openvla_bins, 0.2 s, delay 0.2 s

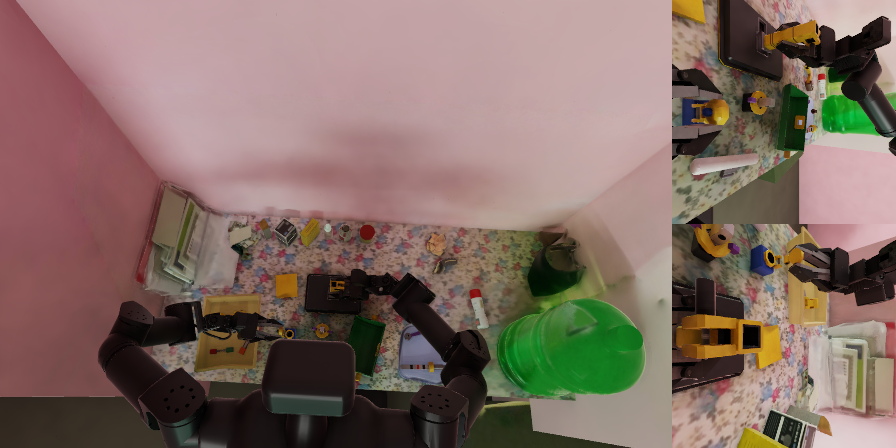R -7 224 1346, -87 15 48, 6 -92 40, 24. L -192 350 1286, 91 23 35, -7 91 -40, 26. Camera 1399, 1 -40 -92

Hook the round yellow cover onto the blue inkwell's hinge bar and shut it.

128 128 128 128 128 128 0 128 128 128 128 128 128 0
